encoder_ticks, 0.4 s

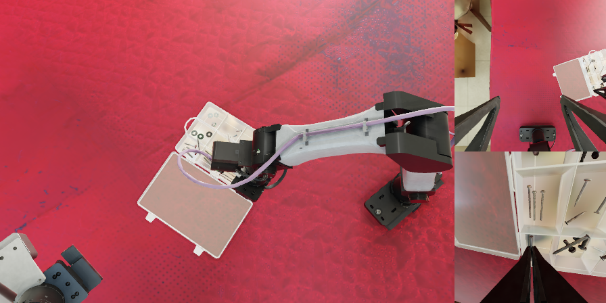R joints 48 112 73 -46 -8 30, 230 -23 33, -5 15 -99, 31 -94 -16, 2. L joints 13 75 90 -79 6 10, 277 353 299, 44 -1 -90, 1 -100 2, 90. Camera 125 126 923, 23 -18 -96, -62 -79 0
2591,3328,2875,1529,1958,2387,2,2194,2907,3076,1147,2118,2166,90

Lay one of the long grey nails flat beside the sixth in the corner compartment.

2592,3352,2880,1541,1959,2382,0,2194,2907,3076,1147,2118,2166,90
